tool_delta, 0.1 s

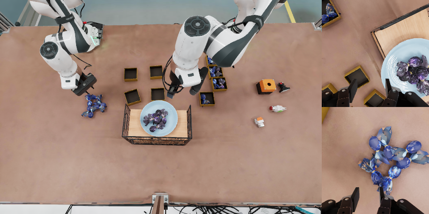R -436 843 426, 1 100 0, -65 1 -76, 39. L 45 675 326, -13 99 -9, -44 -14 -89, 54. Camera 934, -2 94 35, 100 2 0

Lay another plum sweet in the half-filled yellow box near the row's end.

R498508515499499489499 L489544505498504490493
